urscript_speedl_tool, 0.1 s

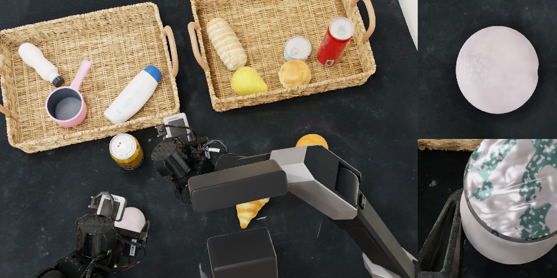R -65 1057 315, -22 64 73, 96 1 28, 49. L -172 1047 139, 16 76 63, 97 0 -24, 93. Camera 1142, 0 96 28, 100 0 0

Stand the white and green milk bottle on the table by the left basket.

speedl(in_tool([0.022, -0.001, -0.008, 0.05, 0.03, 0.13]), a=5) # right
rq_move(219) # right
speedl(in_tool([-0.018, 0.003, 0.013, -0.01, -0.04, 0.03]), a=5) # left
rq_move(0) # left
